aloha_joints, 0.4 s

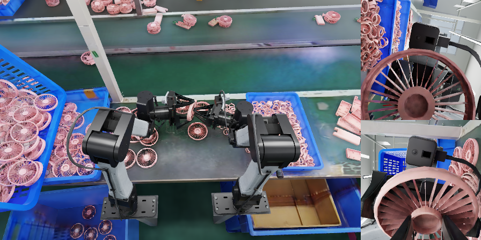R joints -2 99 25 69 -70 81, 325 -62 151, 38 93 -3, 6 -5 -100, 26. L joints -14 105 41 55 70 -91, 330 -36 155, 10 -99 -6, 18 -4 98, 97. Camera -119 3 825, 52 0 -86, -3 -100 -2
[-0.241, 1.841, 0.710, 0.962, 1.214, -1.588, 0.99, -0.033, 1.726, 0.443, 1.203, -1.219, 1.418, 0.26]

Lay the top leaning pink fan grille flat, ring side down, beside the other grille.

[-0.242, 1.848, 0.717, 0.938, 1.212, -1.578, 0.82, -0.034, 1.726, 0.443, 1.206, -1.219, 1.419, 0.20]
